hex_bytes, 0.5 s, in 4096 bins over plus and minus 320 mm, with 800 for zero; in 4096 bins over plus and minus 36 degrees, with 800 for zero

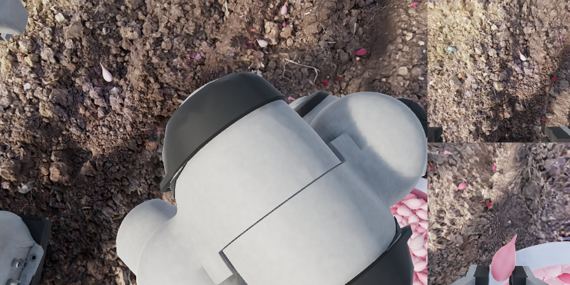R 266 941 212, 2 100 0, 98 -2 -17, 16. L -382 742 389, 0 100 -2, 99 0 -14, 78. Camera 1161, 0 96 26, 100 0 0

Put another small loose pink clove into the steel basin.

70193780A7FB7FEA55D9A800800800800800800000
